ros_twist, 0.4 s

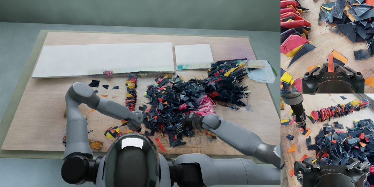R 315 -255 168, 26 52 -82, 90 -43 1, 101. L 283 8 13, -1 -1 -100, -37 -93 1, 15. Camera -15 -10 1230, 46 -1 -89, 2 -100 2

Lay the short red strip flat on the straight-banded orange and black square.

right_twist: {linear: {x: 0.000, y: 0.000, z: 0.000}, angular: {x: 0.00, y: 0.00, z: 0.00}}
right_gripper: {position: 0.101}
left_twist: {linear: {x: 0.007, y: -0.024, z: 0.035}, angular: {x: 0.00, y: 0.00, z: 0.00}}
left_gripper: {position: 0.000}
